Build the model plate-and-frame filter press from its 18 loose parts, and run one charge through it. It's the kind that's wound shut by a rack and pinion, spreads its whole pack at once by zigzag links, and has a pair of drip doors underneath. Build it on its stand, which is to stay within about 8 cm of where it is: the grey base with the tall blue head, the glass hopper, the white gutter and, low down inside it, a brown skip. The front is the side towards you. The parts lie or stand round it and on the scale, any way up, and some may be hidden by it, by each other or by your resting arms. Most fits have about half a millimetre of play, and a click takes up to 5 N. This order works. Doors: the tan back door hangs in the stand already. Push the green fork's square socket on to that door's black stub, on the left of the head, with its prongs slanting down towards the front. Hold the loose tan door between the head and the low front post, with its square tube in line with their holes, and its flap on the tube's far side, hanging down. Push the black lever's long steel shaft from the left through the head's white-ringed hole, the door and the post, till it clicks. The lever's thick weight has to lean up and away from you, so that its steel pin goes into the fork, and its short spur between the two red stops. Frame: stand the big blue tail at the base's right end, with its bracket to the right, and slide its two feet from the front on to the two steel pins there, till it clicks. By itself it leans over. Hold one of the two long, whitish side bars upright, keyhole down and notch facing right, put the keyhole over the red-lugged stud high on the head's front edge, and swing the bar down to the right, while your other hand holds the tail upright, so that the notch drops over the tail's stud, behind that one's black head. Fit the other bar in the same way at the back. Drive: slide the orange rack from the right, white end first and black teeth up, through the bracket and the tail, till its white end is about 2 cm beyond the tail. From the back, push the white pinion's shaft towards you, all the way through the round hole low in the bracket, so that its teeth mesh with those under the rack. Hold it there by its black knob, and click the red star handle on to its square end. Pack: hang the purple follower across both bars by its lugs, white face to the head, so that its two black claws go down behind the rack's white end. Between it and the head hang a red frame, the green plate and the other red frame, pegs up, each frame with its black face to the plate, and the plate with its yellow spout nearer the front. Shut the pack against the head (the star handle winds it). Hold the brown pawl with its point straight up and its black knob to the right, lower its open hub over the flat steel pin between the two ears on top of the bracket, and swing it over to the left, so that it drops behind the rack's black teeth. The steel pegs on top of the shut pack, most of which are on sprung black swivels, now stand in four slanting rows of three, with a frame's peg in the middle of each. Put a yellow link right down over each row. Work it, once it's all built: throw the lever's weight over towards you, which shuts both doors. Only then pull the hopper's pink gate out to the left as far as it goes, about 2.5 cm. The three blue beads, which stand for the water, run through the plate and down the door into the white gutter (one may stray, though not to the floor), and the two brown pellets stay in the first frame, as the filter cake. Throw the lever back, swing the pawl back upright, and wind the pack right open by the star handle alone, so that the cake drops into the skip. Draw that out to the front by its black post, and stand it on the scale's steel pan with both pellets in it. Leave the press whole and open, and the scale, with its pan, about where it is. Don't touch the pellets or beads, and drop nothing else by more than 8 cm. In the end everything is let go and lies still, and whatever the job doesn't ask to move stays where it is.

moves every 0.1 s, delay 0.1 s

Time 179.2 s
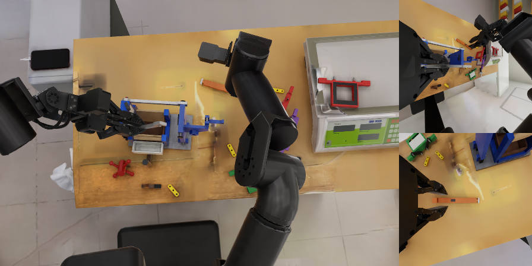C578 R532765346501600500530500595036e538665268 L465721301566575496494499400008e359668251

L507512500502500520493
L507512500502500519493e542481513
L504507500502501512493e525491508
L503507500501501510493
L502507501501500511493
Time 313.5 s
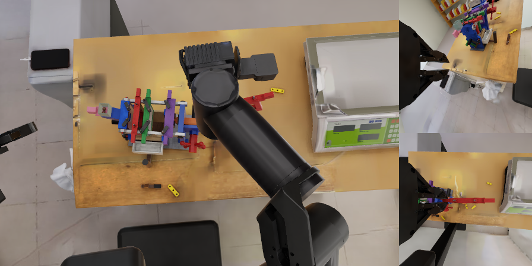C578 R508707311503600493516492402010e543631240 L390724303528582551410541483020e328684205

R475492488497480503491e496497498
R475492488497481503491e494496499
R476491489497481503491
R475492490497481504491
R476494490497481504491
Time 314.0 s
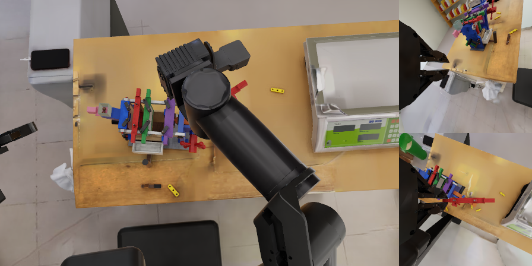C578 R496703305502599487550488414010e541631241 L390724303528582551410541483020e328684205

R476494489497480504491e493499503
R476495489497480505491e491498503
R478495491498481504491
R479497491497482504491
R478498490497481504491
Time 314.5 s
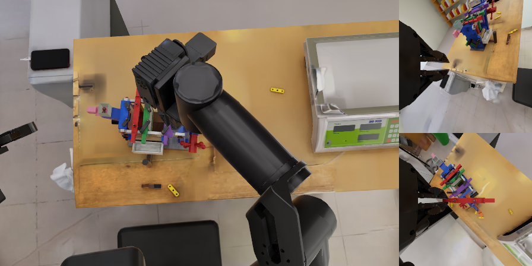C578 R485700299500598482577489438010e538631243 L390724303528582551410541483020e328684205

R479500491497481505491
R479501491497480506491e488502508
R481503492497481506491e486502508
R484504494498482505491
R486508494498482505491
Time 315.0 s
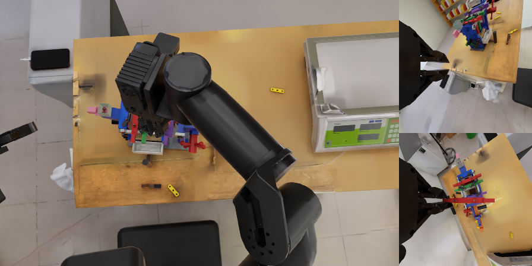C578 R475701294499597477595494469010e534634248 L390724303528582551410541483020e328684205

R487511494497481506491
R492508497498489504491
R497509499499495502491e490499502
R497509499499496502491e490496499
R500509501500497500491
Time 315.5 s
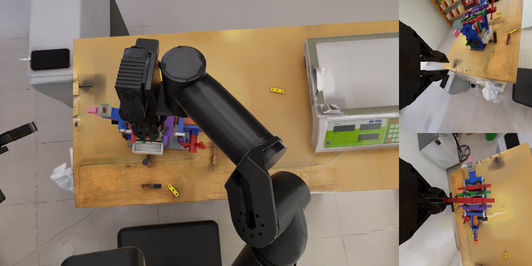C578 R471705292498597474600500491010e531637253 L390724303528582551410541483020e328684205

R500505501
R499505499
R499506499
R499507499e492496498
R499507499e491495498
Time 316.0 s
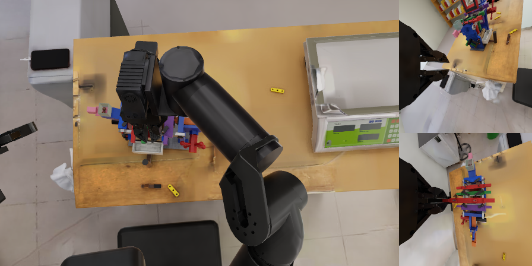C578 R471708293498597474600500493010e530637253 L390724303528582551410541483020e328684205

R500505500
R500502500
hold
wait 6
R499505499504500501491
R498509498508500501491
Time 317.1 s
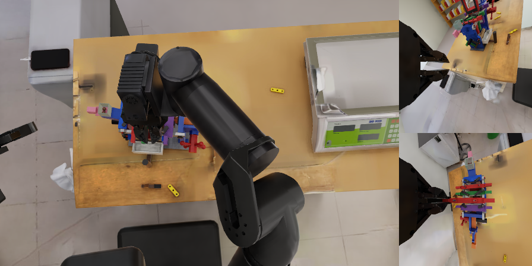C578 R471710293498597474600500492010e528636253 L390724303528582551410541483020e328684205

R500508496509500500491
R500504497505500499491
R501502498
R501505500
R500505499
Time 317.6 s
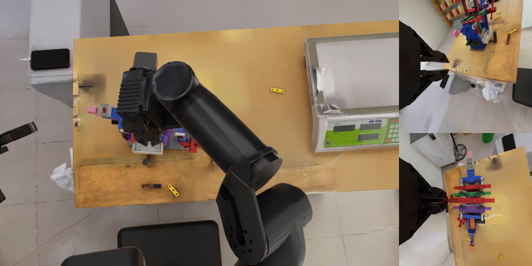C578 R471714292498599484600501493010e529632248 L390724303528582551410541483020e328684205

R500504498
R500504499
R500504501498500500491
R500504501e502507508
R501505502497500500491
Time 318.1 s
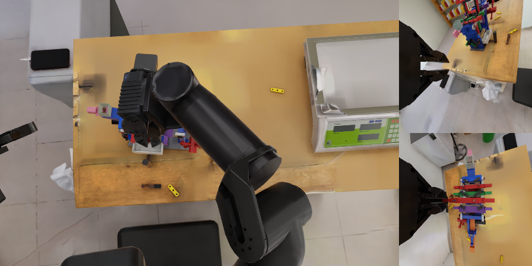C578 R471716291498599483600501493010e529632248 L390724303528582551410541483020e328684205

R500503501
hold
hold
hold
R500502502496500500491
R500505505492500501491
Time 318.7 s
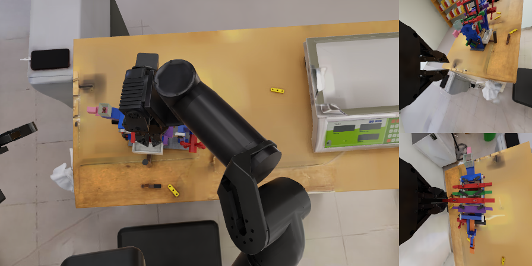C578 R471716292498598480600501493010e530635251 L390724303528582551410541483020e328684205

R499516505494500501491
R499522502
R500516500
R501513500
R500513500
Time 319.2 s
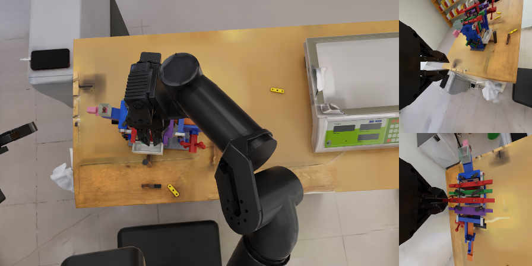C578 R471723293496596474600502493010e529640256 L390724303528582551410541483020e328684205

R500513500
R500511500
R500509500
R501506499
R501505500
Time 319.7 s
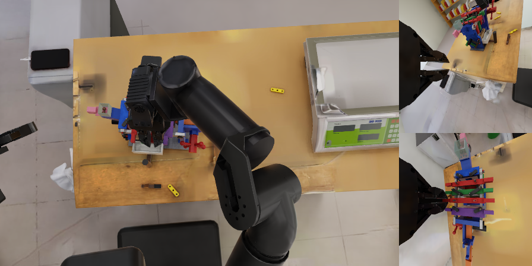C578 R470727293496596474600502493010e528641257 L390724303528582551410541483020e328684205

R500506500
R500507500
R500506500
R500504500e504504503
R500502500e504504502
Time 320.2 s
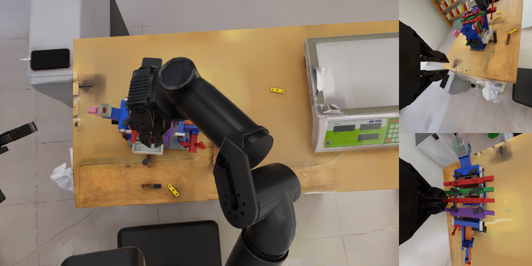C578 R470730293497596474600502493010e528642258 L390724303528582551410541483020e328684205

hold
hold
R500500500500500500514
R500500500500500500512
R500500500500500500510
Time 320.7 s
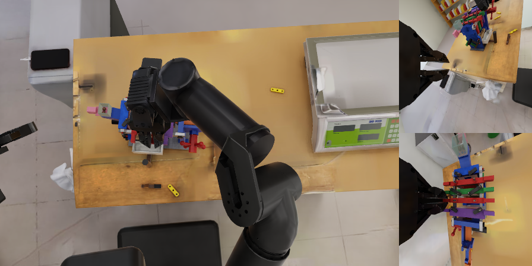C578 R470730293496596474600502493014e529643258 L390724303528582551410541483020e328684205

hold
hold
hold
R500488503
R501477507
R509476510505505499500
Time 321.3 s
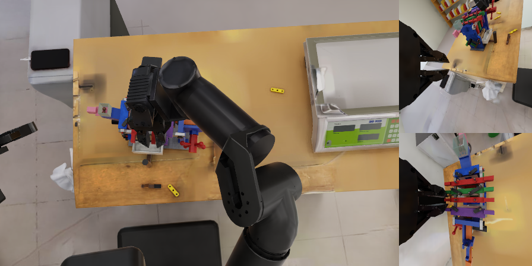C578 R471727294497596473600501493020e530642257 L390724303528582551410541483020e328684205

R518481509509510497500
R524487505511513497480
R525493501512514497480
R525497498513515497486
R523499496513515497500
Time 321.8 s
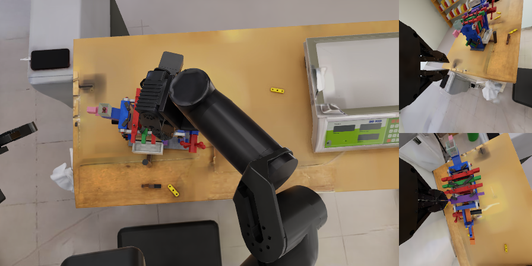C578 R480721297497599490596500473000e537633246 L390724303528582551410541483020e328684205

R522500494513515498500
R521502494513515499500e522490466
R521503493513515500500e526496469
R517504491512514502500
R517504491512514502500
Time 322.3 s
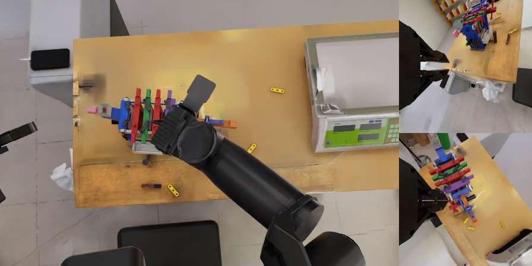C578 R490723295499599514585508448000e546626229 L390724303528582551410541483021e328684205

R518505492513515502500
R517507492513515502500e523507483
R516507491513514502500e530516494
R510509490512512505500
R510510490512512505500
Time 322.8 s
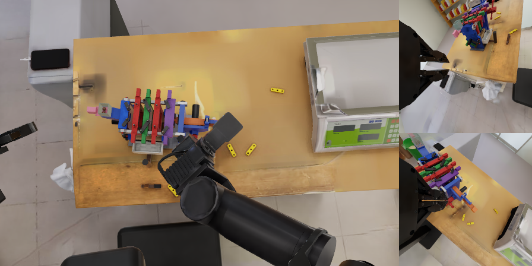C578 R499726292502593536567526430000e555627220 L390724303528582551410541483021e328684205

R512508492513513505500e512511507
R511509491513512505500e511514518
R508511490512511506500
R507511492512510506500
R506510494513510507500e490508531
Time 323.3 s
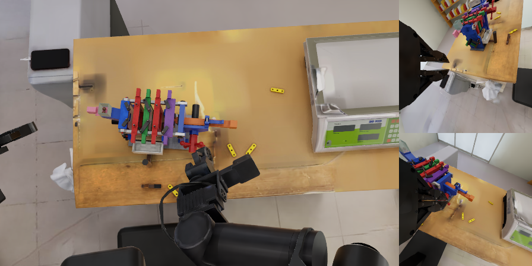C578 R506731288503582557544550425000e558632225 L390724303528582551410541483021e328684205

R505510494513510507500e486506530
R503512494513511509500
R505512495513512509500
R507513496513512509500e484506525
R506514496512511509500e489515531
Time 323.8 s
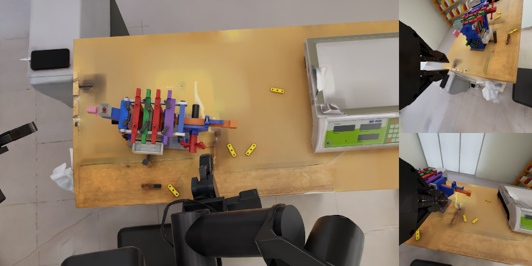C578 R507735287503566575520573435000e549632236 L390724303528582551410541483021e328684205

R499517495510510510500
R498516497510509508500
R499513497506505505500
R500511499501502502500e498515516
R499506503501501501500e501511510
